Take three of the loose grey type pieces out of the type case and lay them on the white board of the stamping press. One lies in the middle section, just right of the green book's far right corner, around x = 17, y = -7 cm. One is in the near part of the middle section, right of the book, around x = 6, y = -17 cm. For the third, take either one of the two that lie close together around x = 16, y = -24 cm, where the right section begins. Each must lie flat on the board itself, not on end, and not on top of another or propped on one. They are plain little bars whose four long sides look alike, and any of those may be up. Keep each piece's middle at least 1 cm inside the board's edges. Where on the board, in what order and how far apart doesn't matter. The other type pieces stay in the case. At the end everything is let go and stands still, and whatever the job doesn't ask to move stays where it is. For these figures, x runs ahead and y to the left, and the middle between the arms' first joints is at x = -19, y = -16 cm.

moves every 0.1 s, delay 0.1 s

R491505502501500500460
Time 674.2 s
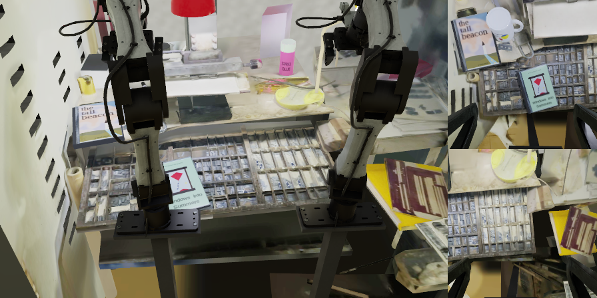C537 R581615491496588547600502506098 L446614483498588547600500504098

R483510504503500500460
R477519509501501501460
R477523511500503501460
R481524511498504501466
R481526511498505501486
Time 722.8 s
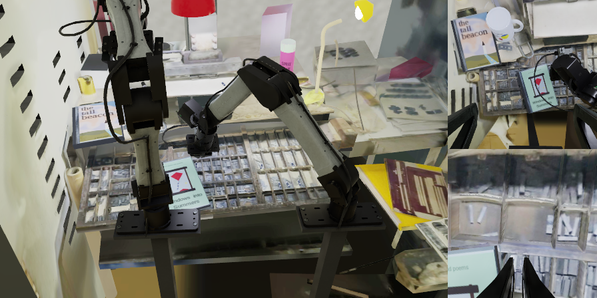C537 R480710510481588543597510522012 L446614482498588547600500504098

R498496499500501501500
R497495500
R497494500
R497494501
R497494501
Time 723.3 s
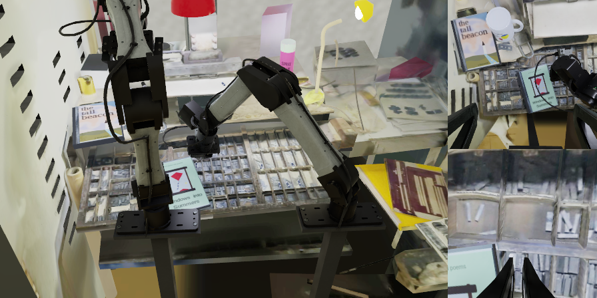C537 R480710509481588543597511521012 L446614482498588547600500504098

R498494501
R497494501
R497494501
R498494501
R497494501
R498494501
R497494501
R498494501
R497494501
R498494501
R498494501
R497494501
R498494501
R498494501
R498494501
R498494501
R497494501
R497494501
R497494501
R497494501
R497494501
R495498500502499501500
R492500498
R492502498
R495505498
R497508500
R498510500501499500500
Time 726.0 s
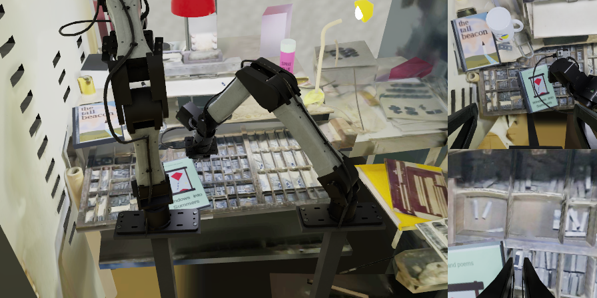C537 R478711508480588544597511522012 L446614482498588547600500504098

R498510500
R499511499
R500510499
R501508499
R500505499
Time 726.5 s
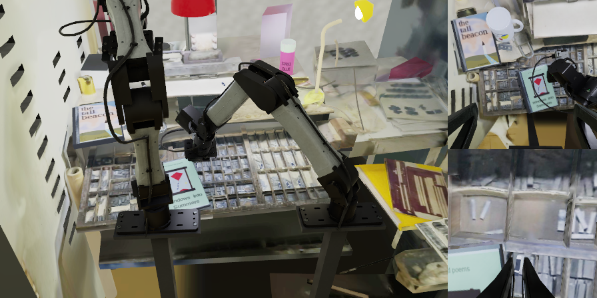C537 R478713508480587544597511522012 L446614482498588547600500504098

R500503499
R500503499
R500504499
R501504499
R501503499
R501503499
R501503499
R501503499
R501503499
R501503499
R501503499
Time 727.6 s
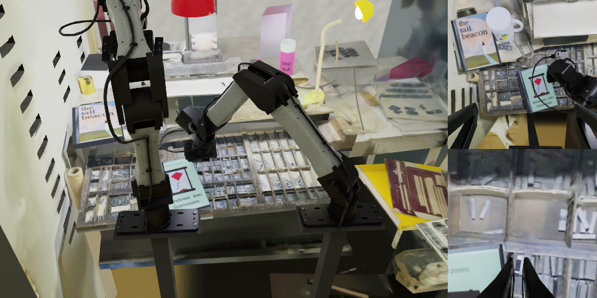C537 R477713508479587544597512522012 L446614482498588547600500504098

R501502500
hold
hold
hold
R500504500
R500508500
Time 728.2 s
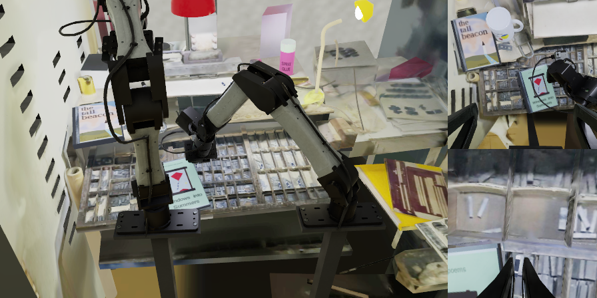C537 R477714508480587544597511522012 L446614482498588547600500504098

R501512499
R502513498
R503512496498500499500
R505514494497500498500
R506517493496500497500
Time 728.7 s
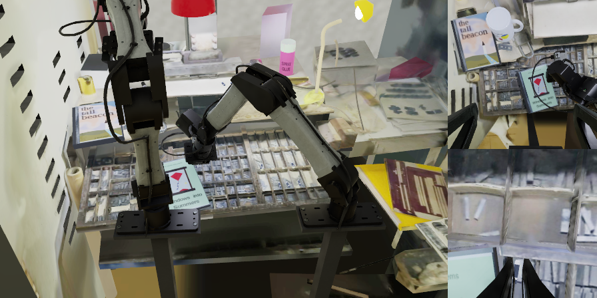C537 R477716508480587546597511522012 L446614482498588547600500504098

R507519492496500497500
R508522491495500496500
R510524490494500496500
R509524490494500496500
R509524490494500496500
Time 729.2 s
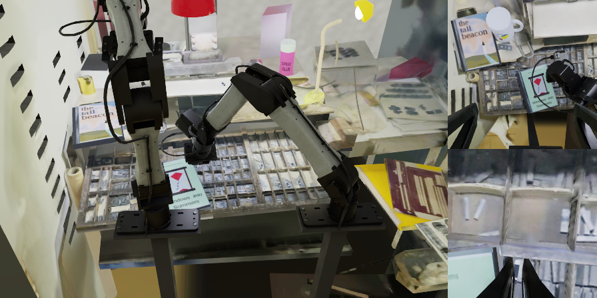C537 R477716508480586546597510522012 L446614482498588547600500504098

R509524490494499496500
R509524491494499496500
R509524490494499496500
R509524490494500496500
R509524490494500497500
R509524490494500497500
R509524490494499497500
R510527488493499496500
R511530487493499495500
R512532485492500495500
R513534484492500495500
R514536483491500494500
R515538481491499494500
